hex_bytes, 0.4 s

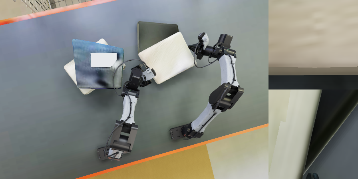R 432 1033 269, -73 59 35, 61 31 73, 0. L 165 1063 124, 52 66 55, 58 20 -79, 83. Camera 1106, 9 100 1, 100 -9 0

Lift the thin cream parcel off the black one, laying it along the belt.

7F67A78538368127E7FFF85F7DC83280383682D29C
